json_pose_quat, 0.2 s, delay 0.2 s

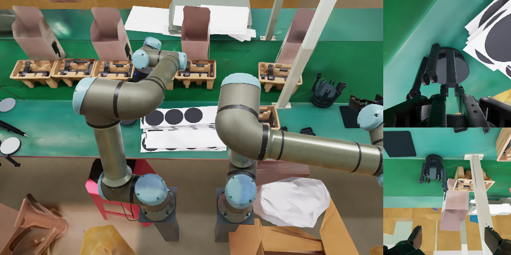R 290 -606 424, 85 1 -53, -1 100 -1, 88. L 493 330 133, -39 41 -82, -74 -67 1, 18. Camera -328 -13 1217, 52 3 -86, 3 -100 -2
{"right": {"position": [0.290, -0.606, 0.424], "rotation": [0.485, -0.007, 0.874, 0.000], "gripper": 0.088}, "left": {"position": [0.493, 0.330, 0.133], "rotation": [0.116, -0.873, 0.387, 0.274], "gripper": 0.018}}

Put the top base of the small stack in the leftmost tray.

{"right": {"rotation": [0.485, -0.007, 0.874, -0.001]}, "left": {"position": [0.475, 0.332, 0.174], "rotation": [0.119, -0.874, 0.383, 0.274], "gripper": 0.000}}
